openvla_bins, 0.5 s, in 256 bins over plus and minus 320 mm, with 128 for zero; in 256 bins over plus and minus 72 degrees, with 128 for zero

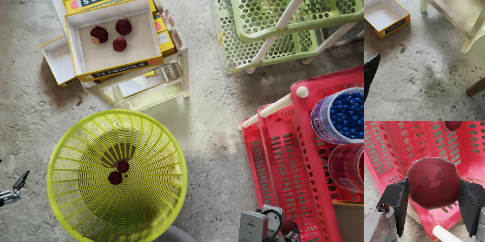R 266 267 651, 62 3 79, 78 5 -62, 38. L -489 132 758, 29 -68 68, 95 29 -12, 92. Camera 1160, -3 -14 -99

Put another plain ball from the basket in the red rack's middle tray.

138 129 135 125 132 128 93 128 128 128 128 128 128 255
